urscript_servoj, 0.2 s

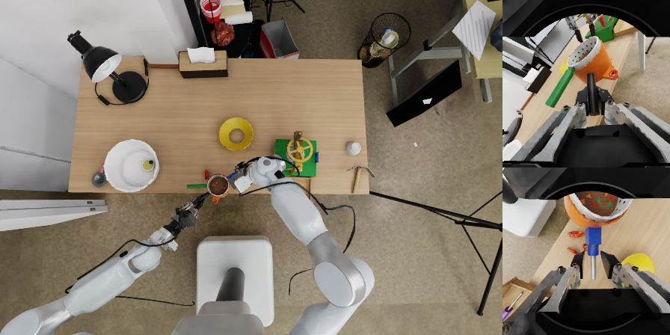R joints 58 70 -109 76 53 11 -50, 579 -58 101, 7 34 -94, 81 52 25, 32. L joints -16 -16 74 -126 -44 14 -10, 482 92 106, 69 -56 -45, -72 -48 -50, 17. Camera 474 -110 1127, 13 0 -99, -2 -100 0
servoj([1.0141, 1.2154, -1.9095, 1.3277, 0.9210, 0.1889, -0.8798]) # right
rq_move(173) # right
servoj([-0.2736, -0.2758, 1.2978, -2.2015, -0.7739, 0.2479, -0.1751]) # left
rq_move(213) # left

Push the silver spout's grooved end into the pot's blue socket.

servoj([1.0228, 1.2125, -1.9075, 1.3188, 0.9284, 0.1999, -0.9028]) # right
rq_move(172) # right
servoj([-0.2736, -0.2787, 1.2954, -2.2054, -0.7842, 0.2501, -0.1869]) # left
rq_move(255) # left
